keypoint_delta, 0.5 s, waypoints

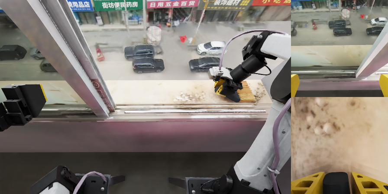R 322 530 330, -38 92 -8, 7 12 99, 29. L -268 232 146, 0 56 83, 100 0 0, 94. Camera 548, -1 88 48, 100 1 0

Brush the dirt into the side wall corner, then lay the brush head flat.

R503503505501501504499500495 L500500500
